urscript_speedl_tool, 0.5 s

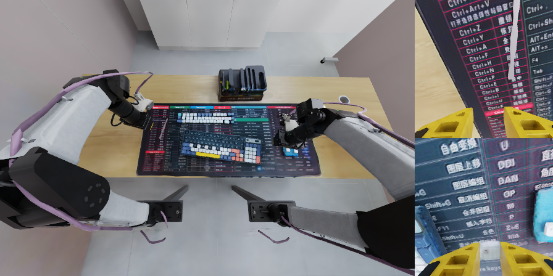R 338 527 121, -2 100 -5, 99 1 -16, 16. L -275 487 196, 0 100 -1, 97 0 -25, 26. Camera 587, 1 96 27, 100 -1 0

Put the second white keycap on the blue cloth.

speedl(in_tool([0.017, 0.113, 0.024, 0.01, 0.00, 0.00]), a=5) # right
rq_move(255) # right
speedl(in_tool([0.000, 0.000, 0.000, 0.00, 0.00, 0.00]), a=5) # left
rq_move(185) # left
